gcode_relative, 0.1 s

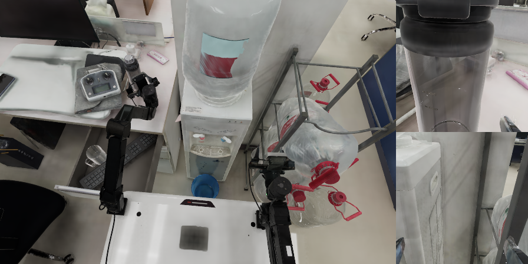R 244 -291 162, 100 1 -6, 1 -100 3, 88. L 605 331 86, 82 57 -9, 57 -82 1, 88. Camera -124 -29 965, 46 3 -89, 9 -100 1

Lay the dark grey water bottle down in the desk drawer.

T2 G91 G1 X8.6 Y5.3 Z-1.0 A0.0 B0.0 C0.0 S87.8
